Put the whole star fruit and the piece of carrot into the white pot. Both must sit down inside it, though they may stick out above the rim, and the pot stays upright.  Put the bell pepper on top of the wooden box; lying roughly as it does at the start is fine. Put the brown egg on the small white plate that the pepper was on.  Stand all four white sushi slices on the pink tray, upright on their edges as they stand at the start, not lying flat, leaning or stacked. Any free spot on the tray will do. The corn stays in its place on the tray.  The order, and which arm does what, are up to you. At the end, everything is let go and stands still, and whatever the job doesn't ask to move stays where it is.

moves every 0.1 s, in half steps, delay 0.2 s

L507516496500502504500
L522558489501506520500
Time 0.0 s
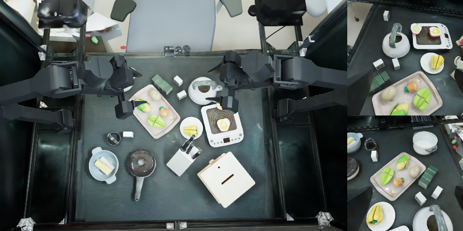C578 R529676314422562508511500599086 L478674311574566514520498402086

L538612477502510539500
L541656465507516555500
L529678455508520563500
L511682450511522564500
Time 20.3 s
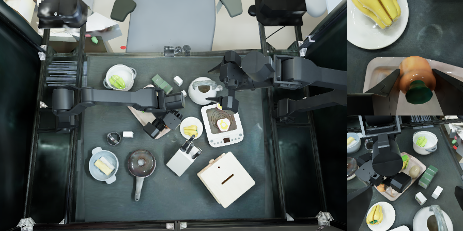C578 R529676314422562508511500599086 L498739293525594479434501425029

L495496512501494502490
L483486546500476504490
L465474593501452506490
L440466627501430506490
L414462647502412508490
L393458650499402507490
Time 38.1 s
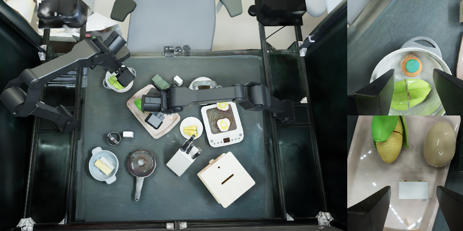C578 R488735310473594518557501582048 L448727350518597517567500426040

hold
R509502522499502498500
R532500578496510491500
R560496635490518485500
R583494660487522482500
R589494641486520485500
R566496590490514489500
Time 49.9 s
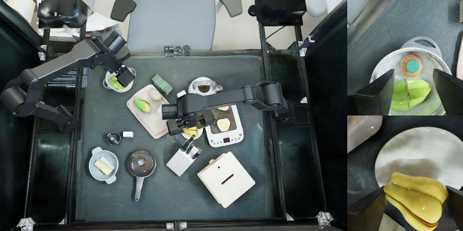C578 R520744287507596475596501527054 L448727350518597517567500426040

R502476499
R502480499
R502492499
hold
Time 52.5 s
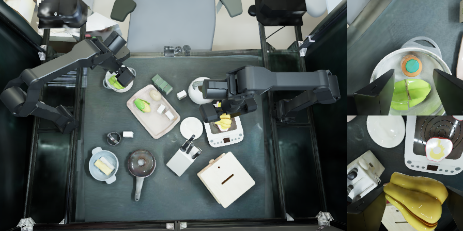C578 R545701289492596472595517528054 L448727350518597517567500426040

R500528360502486486490
R515534345502486486490
R532536348505486487490
R542532363505486488490
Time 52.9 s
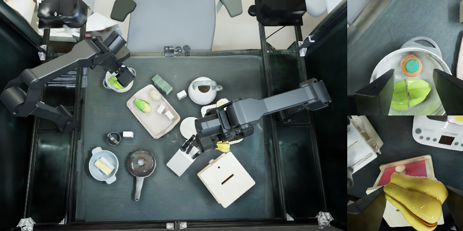C578 R544706265502596472593509537054 L448727350518597517567500426040

R543528392505490491490
R530518434503494496490
R512506474
R500502496
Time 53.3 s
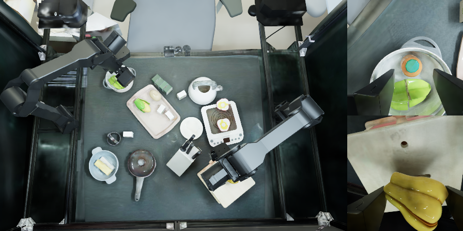C578 R552712240511596476590501544054 L448727350518597517567500426040

R500500500
hold
hold
hold
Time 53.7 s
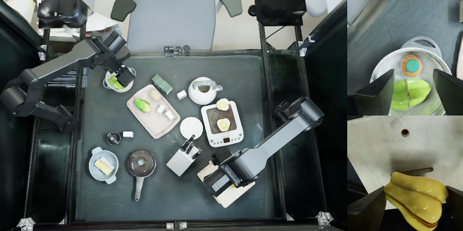C578 R553713238511596476589501545054 L448727350518597517567500426040

hold
R499510498
R499530498
R502536499
R502520499
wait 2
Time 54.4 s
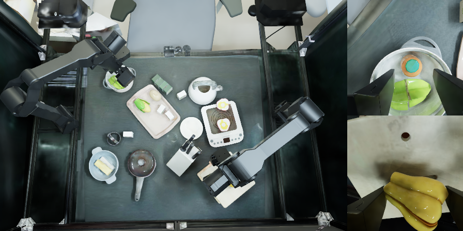C578 R553718238512596476589500545054 L448727350518597517567500426040

hold
hold
R500500500500500500520
R500502500500500500520
R500502500500500500517
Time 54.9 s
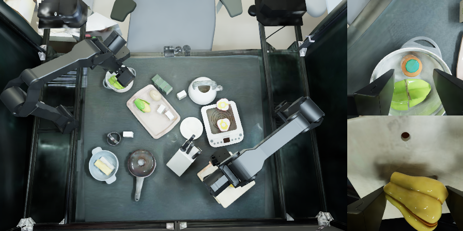C578 R553718238511596476589501545055 L448727350518597517567500426040

hold
R500488500
R500476500
R500478500
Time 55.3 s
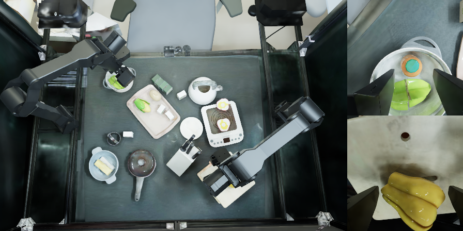C578 R553718238511596476589501545073 L448727350518597517567500426040

R501480502
R500476500
R502480499
R500482500
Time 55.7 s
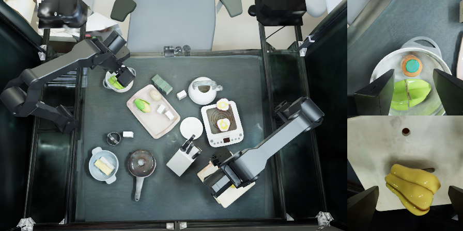C578 R553713238511596476589501545073 L448727350518597517567500426040

R500478500
R500480500
R502480499
R500478500
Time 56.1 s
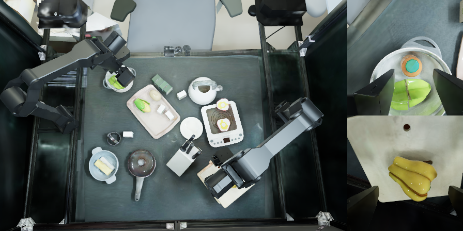C578 R553709238511596476589501545073 L448727350518597517567500426040

R500482500
R500480500
R500476500
R502486499498502501500
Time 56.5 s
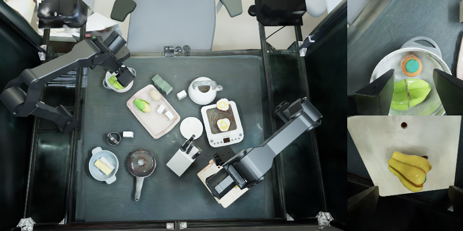C578 R553705238511596476589501545073 L448727350518597517567500426040

R499496498
hold
hold
hold
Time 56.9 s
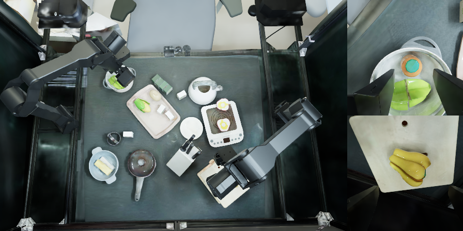C578 R553702238510596475590502544073 L448727350518597517567500426040

hold
L521504492500512500500
L577514467503542496500
L636526431503574492500
L664532397504592489500
L647532386504588489500
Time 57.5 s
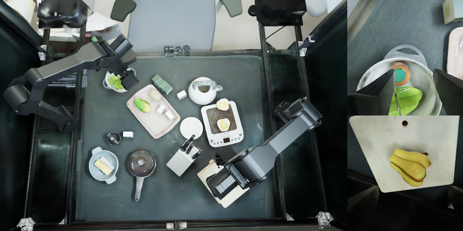C578 R553702238510596475590502544073 L458728345523596514552500415040

L595524411503560492500
L539512461503526496500
L510502493
hold
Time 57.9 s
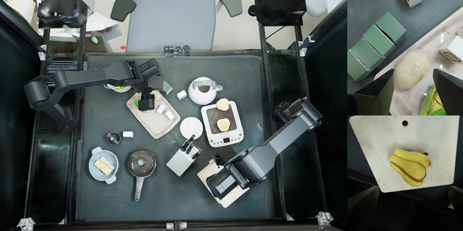C578 R553702238510596475590502544073 L482734326533594501504500400040

hold
hold
hold
L500510500500500500523
L498516501500498500523
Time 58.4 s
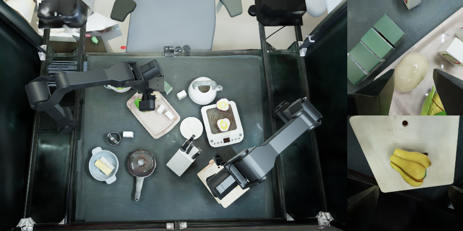C578 R553702238510596475590502544073 L483734326533594502503501400040

L500516500500500500510
L500514500
L501514502
L500512500
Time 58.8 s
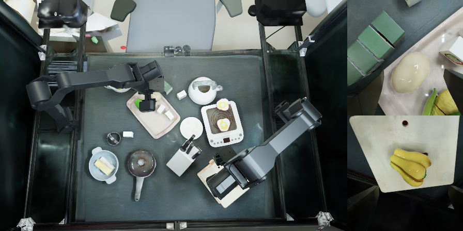C578 R553702238510596475590502544073 L483737326533594502503501400063

L500510500
L500512500
L499510498
L500510500
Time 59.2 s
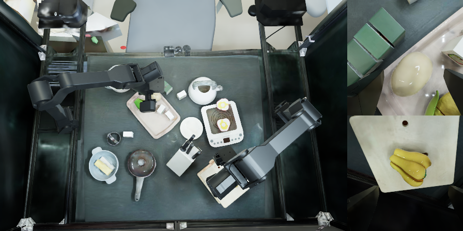C578 R553702238510596475590502544073 L483739326533594502504501400063

L499510498
L500510500
L500508500
L499508498
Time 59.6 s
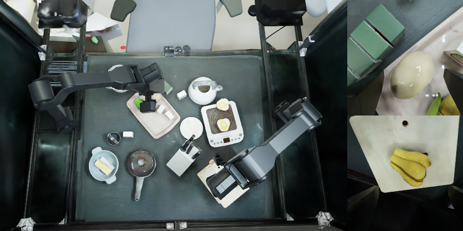C578 R553702238510596475590502544073 L483741326533594502504501400063

L500508500
L500510500
L499510498
L499510498
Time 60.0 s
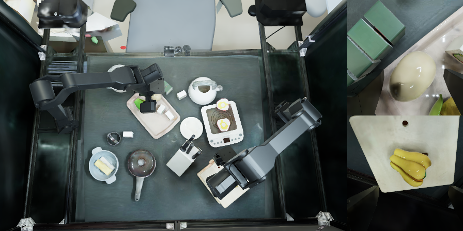C578 R553702238510596475590502544073 L483742326533594502504501400063

L500506500
hold
hold
hold
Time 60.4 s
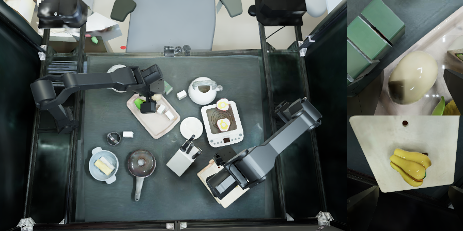C578 R553702238510596475590502544073 L483744326533594502503501400063

hold
L500502500500500500464
L500500500500500500464
L500500500500500500479
L500500500500500500483
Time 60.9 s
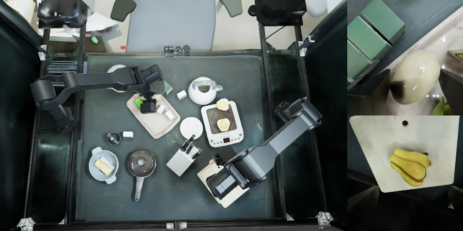C578 R553702238510596475590502544073 L483744326533594502503501400047

L499488498498500501483
L500476500500500500483
L500482500
L502480499
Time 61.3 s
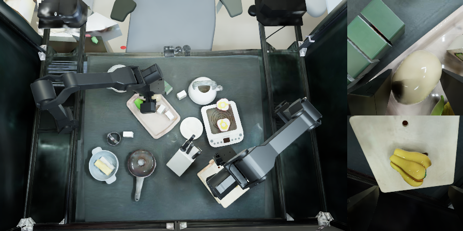C578 R553702238510596475590502544073 L483743326533595501503500400046

L500474500
L501478502
L501478502
L500474500
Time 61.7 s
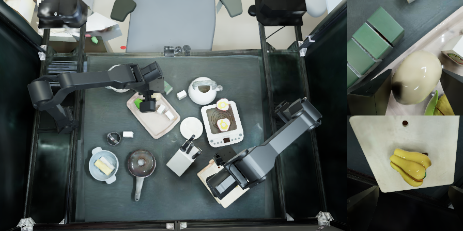C578 R553702238510596475590502544073 L483738326533594501503500400046

L502478499
L502480499
L500476500
L500480500
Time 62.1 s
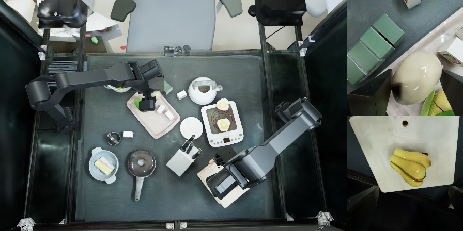C578 R553702238510596475590502544073 L483734326533594501503500400046

L500490500
hold
hold
hold
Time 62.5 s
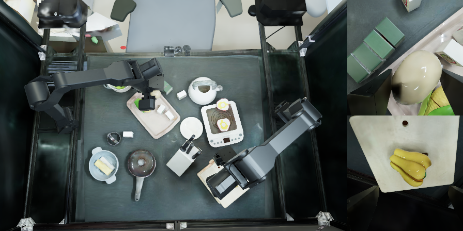C578 R553702238510596475590502544073 L483732326533594502503500400046

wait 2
L513500494497504499490
L548498476496518495490
L592500446493538490490
L622504418491554487490
L633512395490560485490
L629516381489562483490
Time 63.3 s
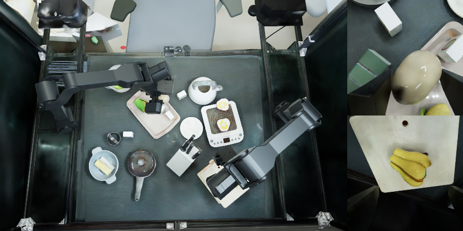C578 R553702238510596475590502544073 L495732319536593492486497401046

L608520380488558484490
L581518398491546487490
L548514434494528492490
L517508472496512497490
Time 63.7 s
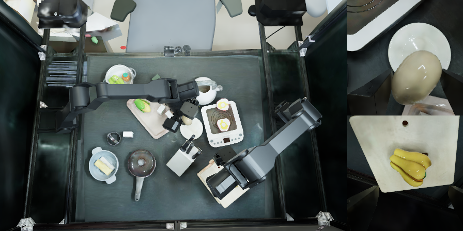C578 R553702238510596475590502544073 L519735296539587469447494415045

L505502496
hold
hold
hold
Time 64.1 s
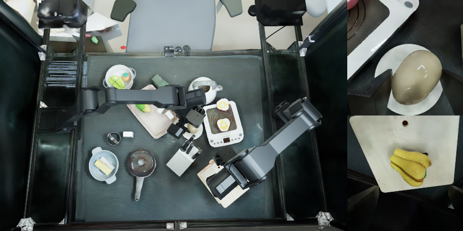C578 R553702238510596475590502544073 L523737290538585464440493420045

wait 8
L500512500
L501536502
L500546500
L499528498
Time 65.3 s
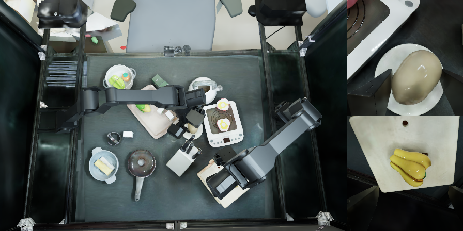C578 R553702238510596475590502544073 L523738290538585464440493420045

L500508500
hold
hold
hold
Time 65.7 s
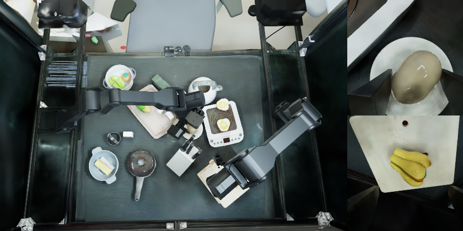C578 R553702238510596475590502544073 L523743290538585464440493420045

hold
L500500500500500500515
L499502498500500500515
L499500498500500500513
hold
L501488502
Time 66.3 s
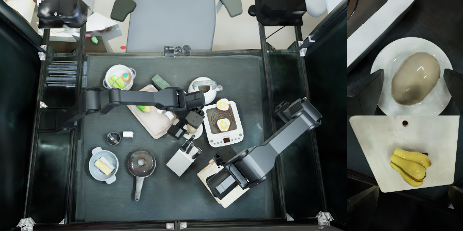C578 R553702238510596475590502544073 L523743290538585464440493420061

L501476502
L500480500
L500480500
L501476502
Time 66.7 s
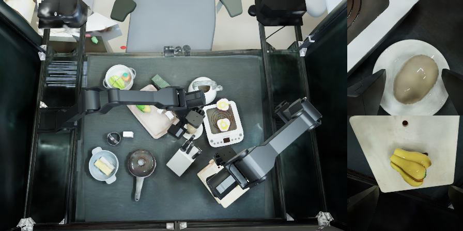C578 R553702238510596475590502544073 L523741290538585464440493420059

L501470502
L500470500
L500482500
L502494499
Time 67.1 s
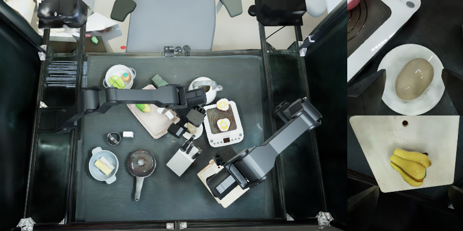C578 R553702238510596475590502544073 L523736290538585464440493420059

L499500498
hold
hold
hold
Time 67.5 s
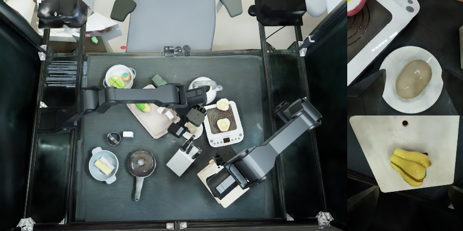C578 R553702238510596475590502544073 L523734290538585464440493420059

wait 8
L500500504501496502500
L499496516504488503500
L498492528504474505500
L494488543504462507500
L492488555504452509500
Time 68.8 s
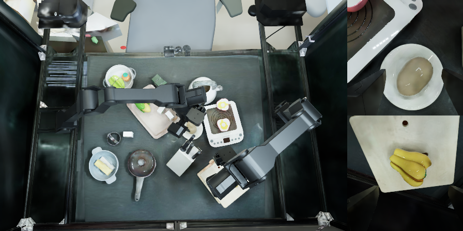C578 R553702238510596475590502544073 L523734292538586467445493417059

L488482566506444508500
L483478571507436505500
L481474574505432502500
L478472573504432500500
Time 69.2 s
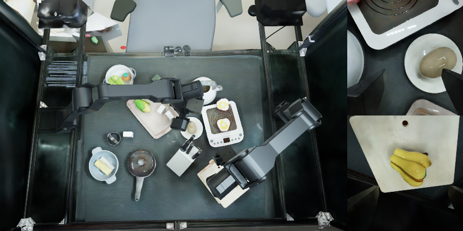C578 R553702238510596475590502544073 L521731304542590485477495403059

L475470572505434497500
L473472567505440496500
L475474562504446494500
L479476548503454492500
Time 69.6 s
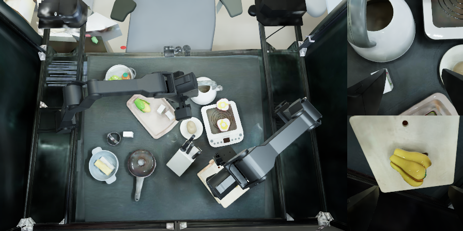C578 R553702238510596475590502544073 L516726319543590509522499403059

L482480536503464492500
L488488521503478496500
L495494509502492499500
L501496502
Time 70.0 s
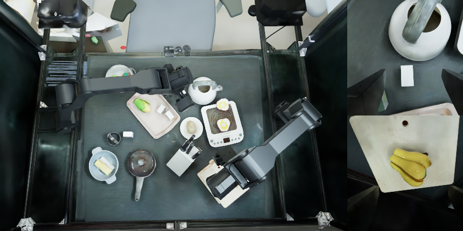C578 R553702238510596475590502544073 L512721328542587524550500413059

hold
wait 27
L503514501
L506548504
L508588503
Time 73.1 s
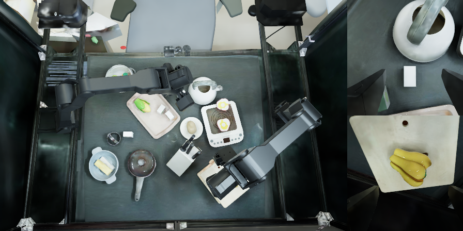C578 R553702238510596475590502544073 L512721328542587525551500414059

L502610504
L496604500
L493570499
L496530500
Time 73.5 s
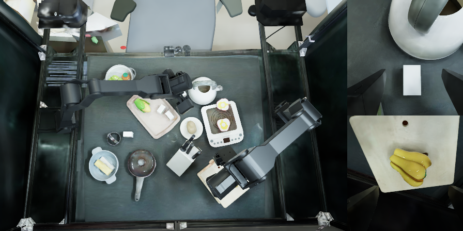C578 R553702238510596475590502544073 L512738329542587525551500414059

L500504500
hold
hold
hold
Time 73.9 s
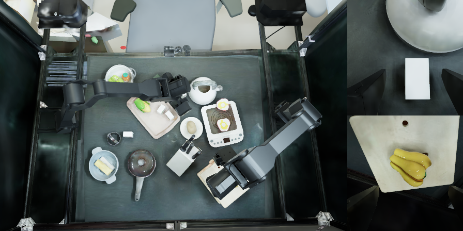C578 R553702238510596475590502544073 L512744329542587525551500414059

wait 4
L500500500500500500460
L500500500500500500460
L500500500500500500464
L500498500500500500486
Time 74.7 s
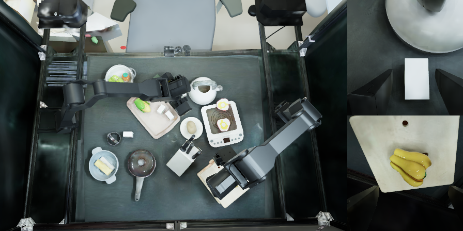C578 R553702238510596475590502544073 L512744328542587525551500414034

L500490500500500500492
L500480500500500500492
L500474500500500500492
L501472502
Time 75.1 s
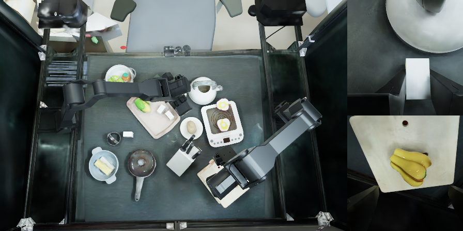C578 R553702238510596475590502544073 L512743328542587525551500414017

L500476500
L500474500
L498484501
L500494500
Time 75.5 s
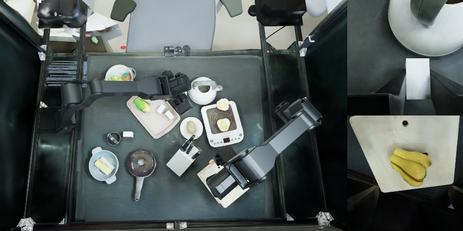C578 R553702238510596475590502544073 L512738328542587525551500414017

hold
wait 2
L497496490499498498490
L484484459498494501490
L467470423496490502490
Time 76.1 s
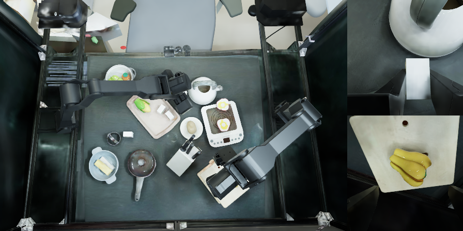C578 R553702238510596475590502544073 L512737328542587525551500414017

L448458399496486502490
L433454390496484502490
L425452397500484500490
L426458412502486499490
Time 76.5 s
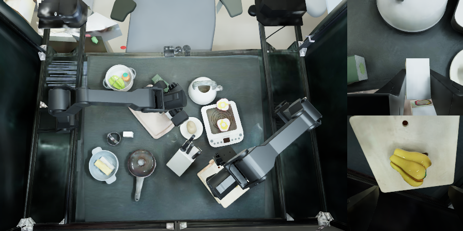C578 R553702238510596475590502544073 L504730313539588527557499418017

L437468435502490499490
L457480463501492497490
L482492486
L495498498
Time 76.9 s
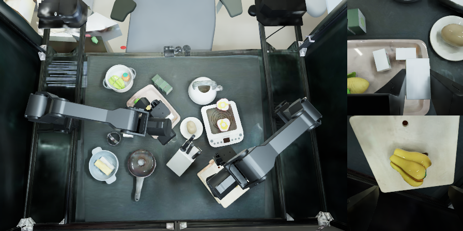C578 R553702238510596475590502544073 L491722297537587531564500423017

hold
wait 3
L502514499
L508548498
L509584500
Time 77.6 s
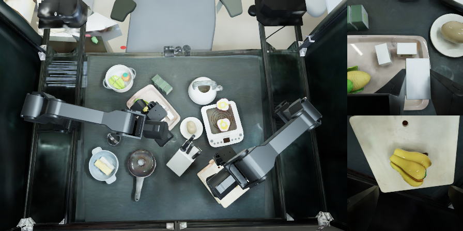C578 R553702238510596475590502544073 L490721296538587532565499424017

L503604501
L496598502
L495566503
L496528502
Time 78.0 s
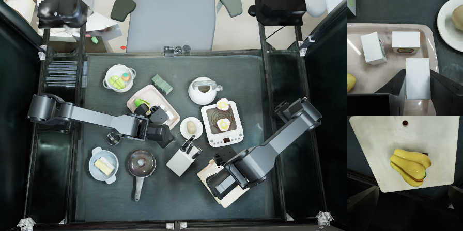C578 R553702238510596475590502544073 L490737296538587532565499424017

L500506500
hold
hold
hold
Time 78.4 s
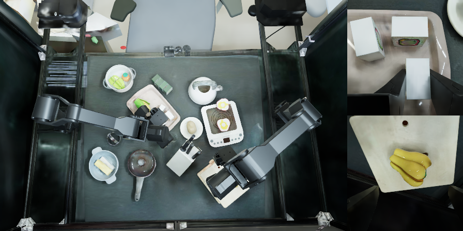C578 R553702238510596475590502544073 L490743296538587532565499424017

L500502500499500503527
L500502500499500503527
L500500500500500500521
hold
L500488500
